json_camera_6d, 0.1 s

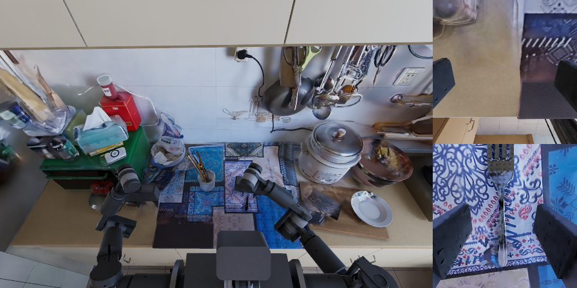R 174 272 1098, 4 56 83, 98 14 -14, 52. L -342 300 1012, 3 66 75, 100 -1 -3, 86. Camera 1062, -2 -64 -77
{"right": {"position": [0.174, 0.272, 1.098], "rotation": [0.190, -0.815, 0.547, 0.981, 0.137, -0.136], "gripper": 0.052}, "left": {"position": [-0.342, 0.300, 1.012], "rotation": [0.014, -0.751, 0.661, 0.999, -0.011, -0.035], "gripper": 0.086}}

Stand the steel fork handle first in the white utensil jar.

{"right": {"position": [0.173, 0.274, 1.102], "rotation": [0.181, -0.817, 0.548, 0.983, 0.130, -0.130], "gripper": 0.019}, "left": {"position": [-0.342, 0.300, 1.012], "rotation": [0.014, -0.751, 0.661, 0.999, -0.011, -0.035], "gripper": 0.086}}
